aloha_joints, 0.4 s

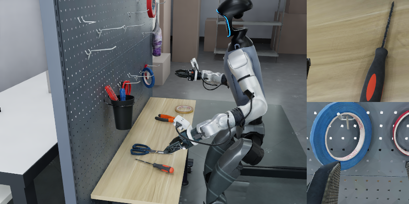R joints -2 -14 -26 -7 23 -6 28, 299 -260 229, 99 12 9, 12 -99 -1, 45. L joints 10 30 28 -2 -15 13 -27, 225 339 107, 84 2 -54, -7 -98 -16, 82. Camera 45 1294 664, 23 -90 -36, -97 -24 0
[0.178, 0.521, 0.481, -0.029, -0.263, 0.227, -0.476, 1.00, -0.034, -0.249, -0.446, -0.117, 0.404, -0.113, 0.491, 0.55]

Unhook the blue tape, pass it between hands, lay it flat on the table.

[0.178, 0.521, 0.481, -0.029, -0.263, 0.227, -0.476, 1.00, -0.123, -0.373, -0.418, -0.036, 0.416, -0.021, 0.575, 0.55]
